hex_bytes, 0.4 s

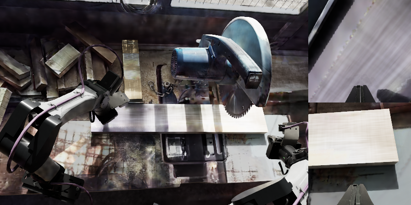R 540 818 229, -1 71 70, 100 3 -2, 0. L -62 909 324, 11 99 8, 61 -1 -79, 0. Camera 968, 12 91 39, 99 -13 0

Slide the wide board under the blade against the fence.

7FCB34B07A2E8EC62BFFF800800800800800800FFF
